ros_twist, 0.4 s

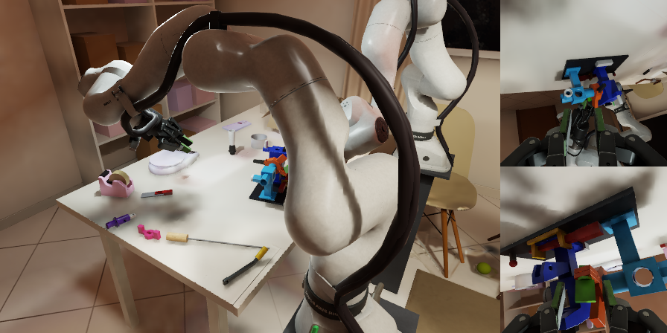R 315 45 106, 79 -5 -61, 19 97 17, 43. L 585 270 211, -51 -54 -67, 52 -81 27, 26. Camera -104 936 642, 49 -73 -48, -83 -55 -1

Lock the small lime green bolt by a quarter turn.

right_twist: {linear: {x: 0.012, y: 0.000, z: -0.008}, angular: {x: 0.00, y: 0.00, z: 0.00}}
right_gripper: {position: 0.042}
left_twist: {linear: {x: 0.000, y: 0.000, z: 0.000}, angular: {x: 0.00, y: 0.00, z: 0.00}}
left_gripper: {position: 0.026}
